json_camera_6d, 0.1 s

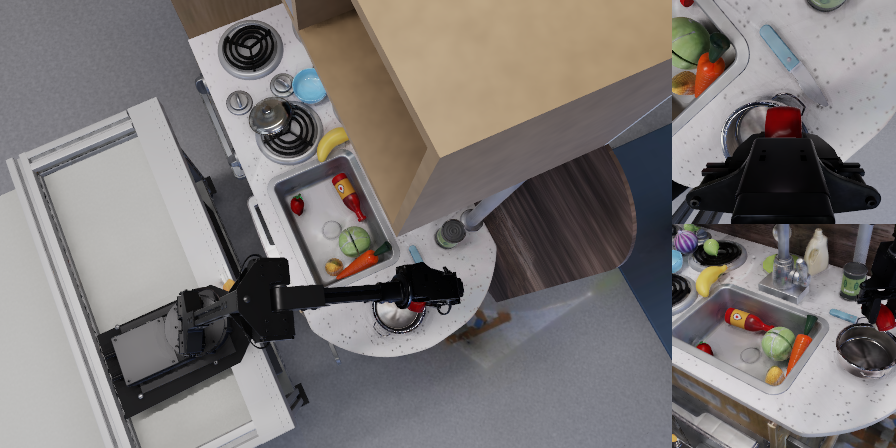R 145 127 913, -9 21 97, 96 29 3, 30. Camera 1060, 0 -23 -97
{"arm": {"position": [0.145, 0.127, 0.913], "rotation": [0.276, -0.935, 0.225, 0.957, 0.289, 0.026], "gripper": 0.030}}

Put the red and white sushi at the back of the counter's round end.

{"arm": {"position": [0.167, 0.122, 0.922], "rotation": [0.096, -0.965, 0.242, 0.990, 0.117, 0.073], "gripper": 0.000}}
